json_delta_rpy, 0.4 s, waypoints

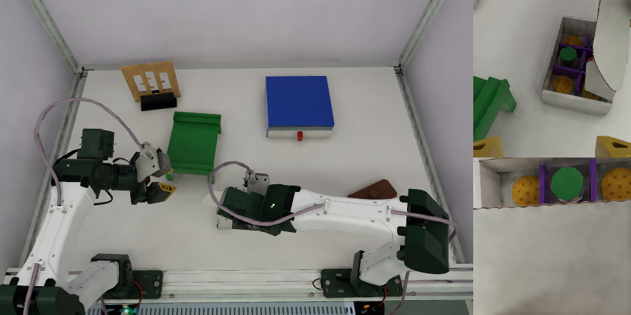R 145 -16 121, 39 17 -91, -2 -98 -19, 0. L 201 169 203, 22 -79 -57, -97 -26 -1, 43. Camera -168 6 954, 50 0 -87, -1 -100 -1

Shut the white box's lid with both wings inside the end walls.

{"right": {"position": {"x": 28.6, "y": 5.6, "z": -4.1}, "rotation": {"roll": 1.1, "pitch": 7.0, "yaw": 4.4}}, "left": {"grip": 0.48}}
